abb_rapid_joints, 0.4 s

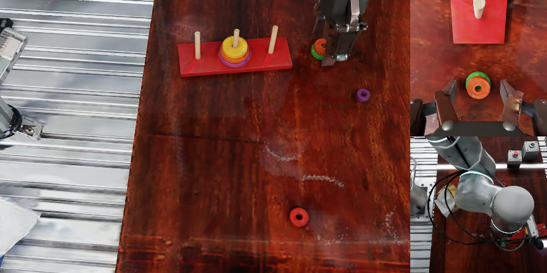R joints -11 -26 0 132 -1 68 -20, 433 -195 18, 0 0 -100, 18 -98 0, 59. Camera 595 264 557, 3 -45 -89, -100 -8 1
MoveAbsJ [-11.0,-26.3,-0.1,132.2,-0.8,68.3,-20.2], vmax, fine, tool0;
g_MoveTo 58.6;

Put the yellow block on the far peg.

MoveAbsJ [-10.9,-25.5,-0.1,132.0,-0.9,67.5,-20.2], vmax, fine, tool0;
g_MoveTo 61.8;
